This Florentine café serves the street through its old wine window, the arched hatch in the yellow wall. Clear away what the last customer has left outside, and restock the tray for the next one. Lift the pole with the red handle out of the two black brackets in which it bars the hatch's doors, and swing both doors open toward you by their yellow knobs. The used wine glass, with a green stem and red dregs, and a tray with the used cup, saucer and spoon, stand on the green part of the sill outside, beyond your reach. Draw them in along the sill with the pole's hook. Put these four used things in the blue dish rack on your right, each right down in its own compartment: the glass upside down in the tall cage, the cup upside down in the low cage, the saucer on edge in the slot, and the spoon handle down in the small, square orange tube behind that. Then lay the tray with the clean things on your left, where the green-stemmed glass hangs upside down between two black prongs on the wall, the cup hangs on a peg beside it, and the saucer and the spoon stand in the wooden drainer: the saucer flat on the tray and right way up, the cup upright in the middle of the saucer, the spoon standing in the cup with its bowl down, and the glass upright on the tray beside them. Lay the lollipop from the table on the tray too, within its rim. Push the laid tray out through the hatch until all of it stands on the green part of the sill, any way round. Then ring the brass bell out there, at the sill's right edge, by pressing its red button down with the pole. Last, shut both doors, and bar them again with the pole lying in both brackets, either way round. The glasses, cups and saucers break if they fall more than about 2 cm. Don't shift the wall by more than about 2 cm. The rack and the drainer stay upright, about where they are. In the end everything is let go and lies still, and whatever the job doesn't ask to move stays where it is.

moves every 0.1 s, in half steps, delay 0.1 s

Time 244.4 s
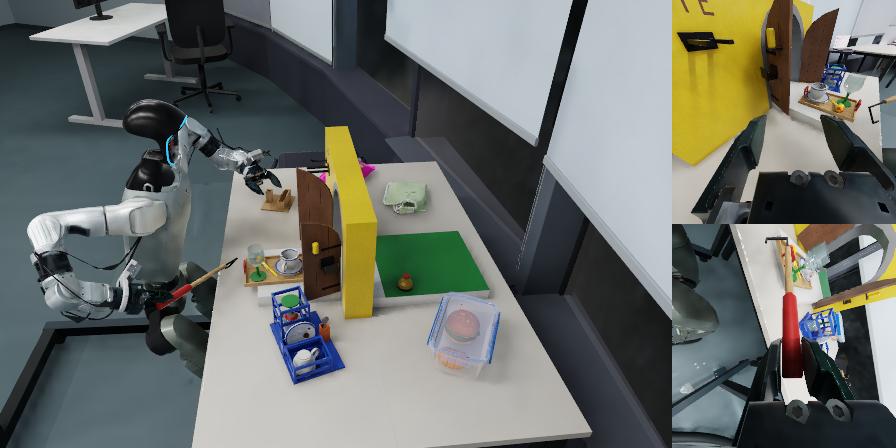C534 R401697461577547544560423478018e346647460 L451687570566516426425501433059e384652602

R489486489496504493490
R494492489497504492490
R498496487496506490490
R498498484494508489490
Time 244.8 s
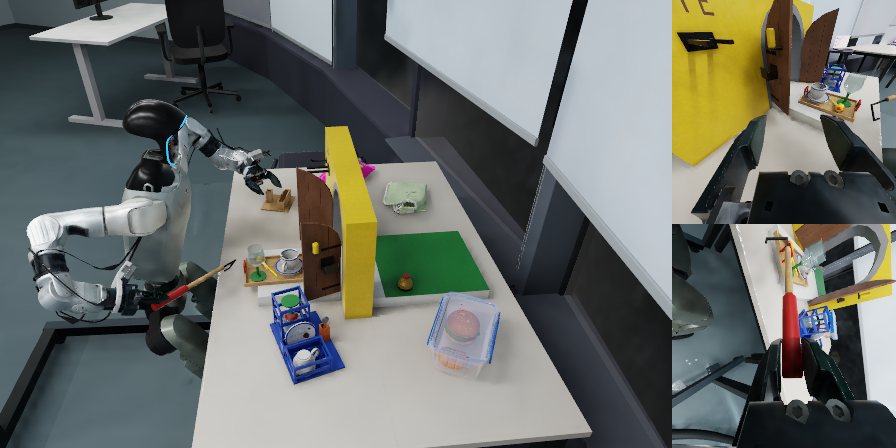C534 R400697459580544541555419480018e344650462 L451687570566516426425501433059e384652602

R497498486496508490490
R496496490497506494490e499496504
R496492496e500488500
R496494499
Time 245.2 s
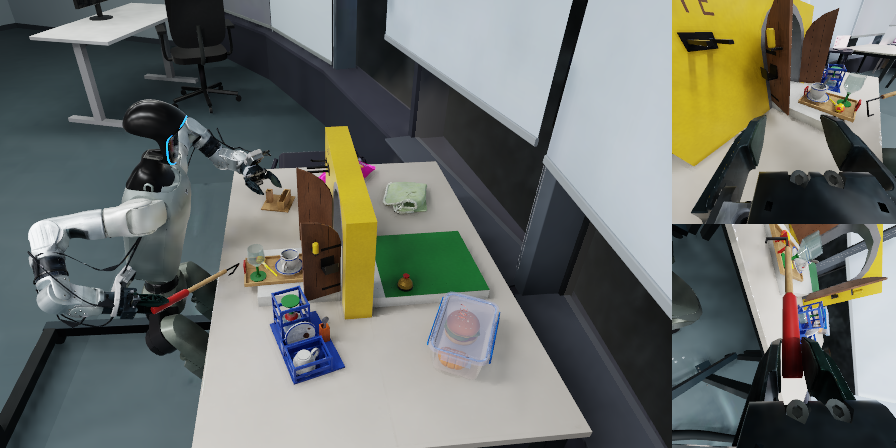C534 R400698458583542537551416481018e343652463 L451687570566516426425501433059e384652602

R497492500
R497492500
R497492500
R499494499
